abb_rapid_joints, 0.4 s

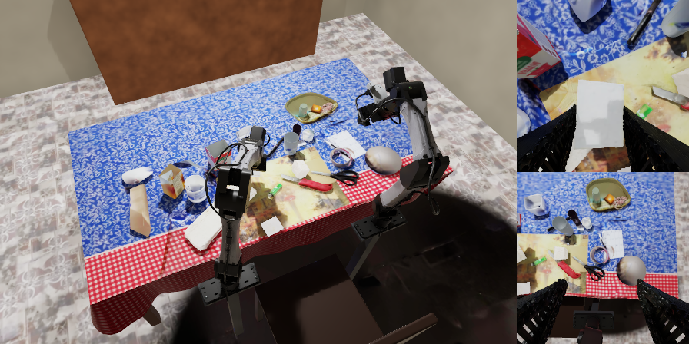R joints -14 76 100 -85 -7 -12, 271 -355 324, 48 1 -88, 0 -100 -1, 93. L joints -35 112 87 -43 -6 -9, 386 66 98, 36 -12 -93, -41 -91 -4, 58. Camera -420 383 1233, 55 -23 -80, -39 -92 0
T_ROB_R: MoveAbsJ [-14.0,76.5,99.6,-85.1,-6.7,-12.5], vmax, fine, tool0;
T_ROB_R: g_MoveTo 93.4;
T_ROB_L: MoveAbsJ [-34.6,112.2,86.9,-43.0,-6.1,-9.4], vmax, fine, tool0;
T_ROB_L: g_MoveTo 57.7;

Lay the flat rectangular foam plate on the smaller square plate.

T_ROB_R: g_MoveTo 94.0;
T_ROB_L: MoveAbsJ [-34.0,98.3,75.1,-46.7,0.1,2.3], vmax, fine, tool0;
T_ROB_L: g_MoveTo 53.7;
